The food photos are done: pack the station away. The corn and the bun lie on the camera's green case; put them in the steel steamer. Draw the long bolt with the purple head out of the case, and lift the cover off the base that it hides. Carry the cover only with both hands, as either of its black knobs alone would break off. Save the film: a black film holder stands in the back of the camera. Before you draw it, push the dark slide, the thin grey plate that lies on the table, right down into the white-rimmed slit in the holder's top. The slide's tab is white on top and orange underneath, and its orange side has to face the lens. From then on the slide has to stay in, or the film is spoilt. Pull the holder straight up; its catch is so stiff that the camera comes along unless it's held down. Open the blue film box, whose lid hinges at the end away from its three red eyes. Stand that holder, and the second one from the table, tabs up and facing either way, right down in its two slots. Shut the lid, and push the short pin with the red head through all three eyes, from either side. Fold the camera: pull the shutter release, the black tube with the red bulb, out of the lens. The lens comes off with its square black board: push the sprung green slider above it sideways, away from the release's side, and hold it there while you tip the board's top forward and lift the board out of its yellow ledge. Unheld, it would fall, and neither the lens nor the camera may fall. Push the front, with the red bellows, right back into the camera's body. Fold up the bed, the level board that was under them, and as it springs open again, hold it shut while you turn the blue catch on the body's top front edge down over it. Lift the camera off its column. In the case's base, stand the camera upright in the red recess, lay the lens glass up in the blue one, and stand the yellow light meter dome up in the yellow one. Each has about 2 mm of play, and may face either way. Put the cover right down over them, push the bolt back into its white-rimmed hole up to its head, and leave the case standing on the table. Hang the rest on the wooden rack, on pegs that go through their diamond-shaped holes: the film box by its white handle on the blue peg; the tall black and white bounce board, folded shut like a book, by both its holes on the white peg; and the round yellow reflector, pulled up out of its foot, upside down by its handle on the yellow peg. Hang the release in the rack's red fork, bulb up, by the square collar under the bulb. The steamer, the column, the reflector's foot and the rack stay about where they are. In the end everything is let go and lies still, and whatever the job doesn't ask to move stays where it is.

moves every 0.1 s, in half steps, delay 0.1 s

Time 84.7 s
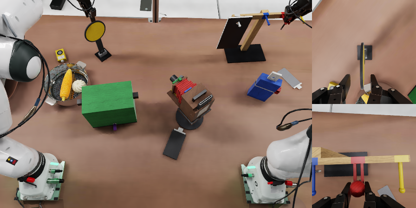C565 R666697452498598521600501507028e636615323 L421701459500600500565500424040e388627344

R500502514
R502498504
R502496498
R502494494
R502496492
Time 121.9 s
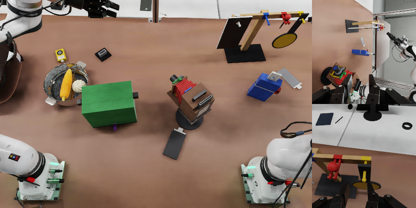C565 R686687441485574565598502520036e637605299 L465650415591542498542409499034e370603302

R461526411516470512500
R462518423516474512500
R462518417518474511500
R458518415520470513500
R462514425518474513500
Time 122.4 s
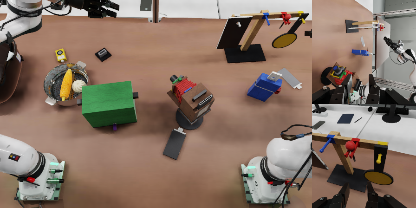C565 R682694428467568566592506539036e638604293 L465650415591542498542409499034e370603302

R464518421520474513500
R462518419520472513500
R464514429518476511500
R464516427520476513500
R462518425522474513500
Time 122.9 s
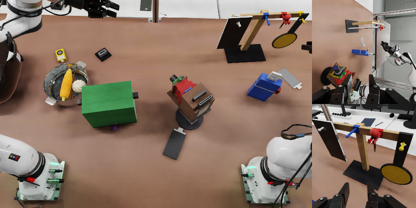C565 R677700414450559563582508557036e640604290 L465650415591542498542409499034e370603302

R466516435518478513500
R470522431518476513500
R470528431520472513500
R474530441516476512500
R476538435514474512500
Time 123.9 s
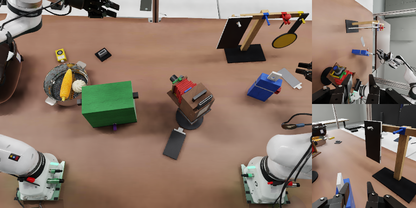C565 R666709388422537550555503583036e646606297 L465650415591542498542409499034e370603302

R479530455508480506500
R477526471504484504500
R476520485502488502500
R474514491502490500500
R472514495502492500500
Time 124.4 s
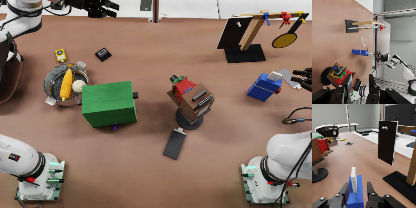C565 R662714382416532544547501588036e649608303 L465650415591542498542409499034e370603302

R472512495502492500500
R472514493502494500500
R470516493502494502500
R470516493502494502500
R472514493
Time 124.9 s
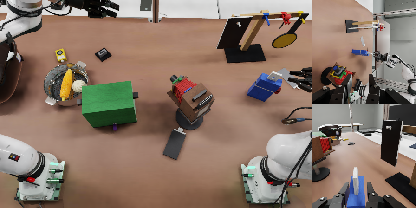C565 R659716382415531542544500590036e649609304 L465650415591542498542409499034e370603302

R478510495
R482506495
R486504494
R486504494
R486504494
R488504496
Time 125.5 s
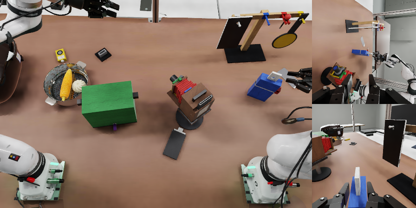C565 R657717382414531541543500590036e649609305 L465650415591542498542409499034e370603302

R492502498
R496500500
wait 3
R488502508
R474506515
R463510521
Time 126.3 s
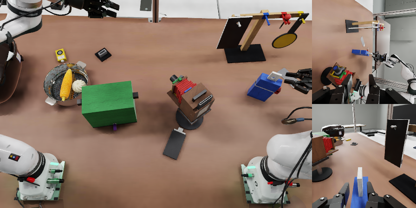C565 R655718381413530540542500591036e649609305 L465650415591542498542409499034e370603302

R461512525
R469510521
R475508519
R482504517
R484504514
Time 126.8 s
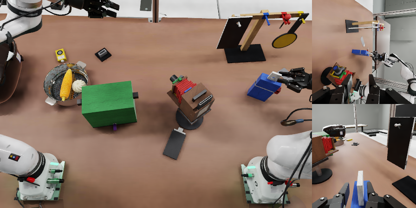C565 R649720384413530538540501592036e648609306 L465650415591542498542409499034e370603302

R484502514
R486502514
R486500514
R486500514
R490498512
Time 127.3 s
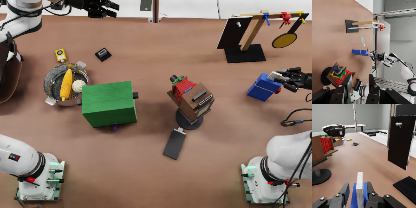C565 R646721385413530538540501591036e647609307 L465650415591542498542409499034e370603302

R494498510
R498496510
R500494508
R500494508
R500494508
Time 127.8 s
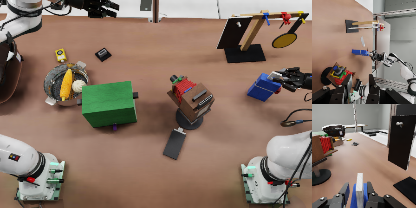C565 R645722386413530539541501591036e647609307 L465650415591542498542409499034e370603302

R498494506500504498464
R498496504500502498464
R498496502500502500465
R500498502498502500481
R500500502498500502489
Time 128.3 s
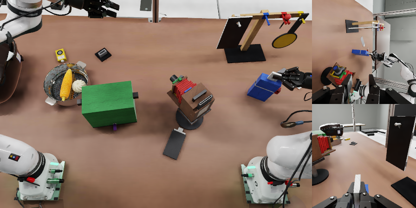C565 R645721387414531540542499591011e646608305 L465650415591542498542409499034e370603302

R502500502498500502489
R502500502498500502489
hold
hold
hold
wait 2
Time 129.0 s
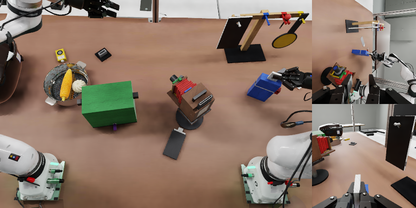C565 R645721387414531541543500590011e646608304 L465650415591542498542409499034e370603302

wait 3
R488496506494498486490
R474492513487498472490
R462488517481498459490
R452488513480498447490
R448490505480498443490
R452492497482498442490
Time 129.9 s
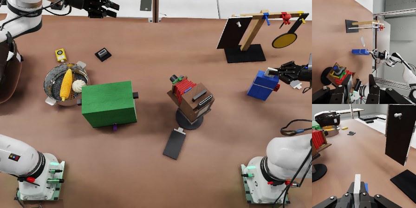C565 R640720392420548536543503590011e641605297 L465650415591542498542409499034e370603302

R458496493482498444490
R460500495482498446490
R462506497483496448490
R462510499483496448490
R466514501481496449490
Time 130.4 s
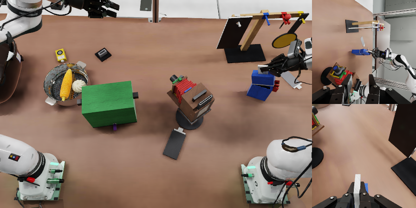C565 R630719396440575527543502590011e633603283 L465650415591542498542409499034e370603302

R468518503480496447490
R470522505480496447490
R472526509480496447490
R474530513481496449490
R477532519481496451490
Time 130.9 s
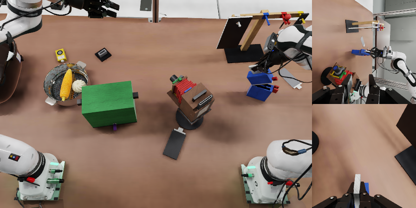C565 R621722396467593514544502590011e628603282 L465650415591542498542409499034e370603302

R479536527481496451490
R481540533481496451490
R483544532479494453490
R485548534479494453490
R487550534477494453490
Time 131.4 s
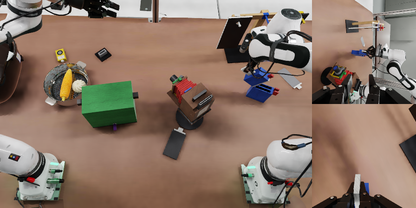C565 R615727397498600501545500589011e625604291 L465650415591542498542409499034e370603302

R487552534477494453490
R489556532477494453490
R491558532475494453490
R495560530475494453490
R497562528475494451490
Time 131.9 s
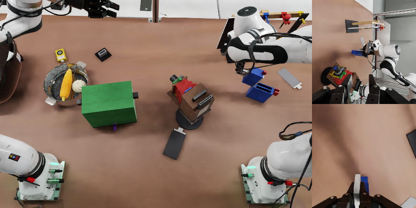C565 R610735400528595487544499590011e623609310 L465650415591542498542409499034e370603302

R501562526477494451490
R501562526477496451490
R505558526477496453490
R507552526479496457490
R509540528485496466490
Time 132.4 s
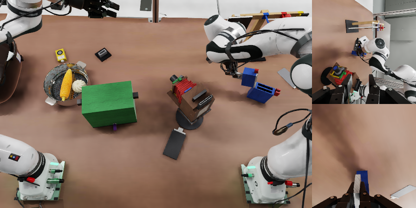C565 R609744400554580473544500590011e617621330 L465650415591542498542409499034e370603302

R511534528489496472490
R511526526491494476490
R513522524491494478490
R513522524491494478490
R513522524491494478490
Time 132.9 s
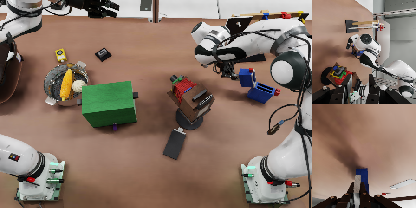C565 R609750400565568467545501589011e611632341 L465650415591542498542409499034e370603302

R513522524491494478490
R511518524493494480490
R511512524498494486490
R509508524500494490490
R509502524500492494490
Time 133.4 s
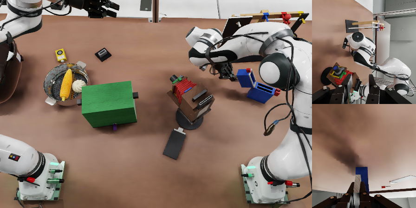C565 R609753400571560463545501589011e607639345 L465650415591542498542409499034e370603302

R509500524502492496490
R509500524502492496490
R509500522502492498490
R506500516500494498490
R504500510
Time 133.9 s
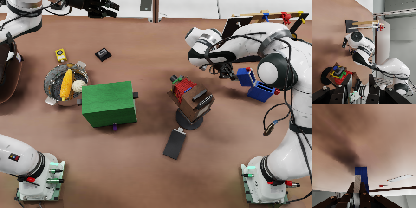C565 R610753402573559465544499590011e607640346 L465650415591542498542409499034e370603302

R502500506
hold
hold
hold
hold
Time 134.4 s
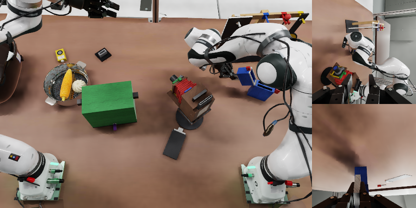C565 R610753403574558466542500591011e606641346 L465650415591542498542409499034e370603302

hold
R500500500500500500525
R500500500500500500525
R500500500500500500525
R500500498500500500515
